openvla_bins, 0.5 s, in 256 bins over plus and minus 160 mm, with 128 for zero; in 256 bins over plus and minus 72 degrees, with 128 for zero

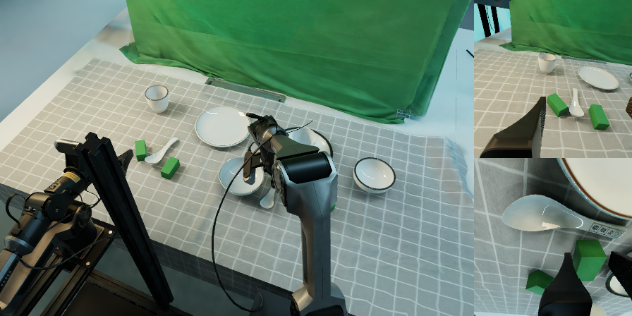R 136 69 1020, 34 61 72, 7 -77 63, 48. L -321 -18 940, 37 -55 75, 93 20 -31, 99. Camera 875, 0 -62 -78

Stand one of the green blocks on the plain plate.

129 131 131 128 128 128 124 128 128 128 128 128 128 255
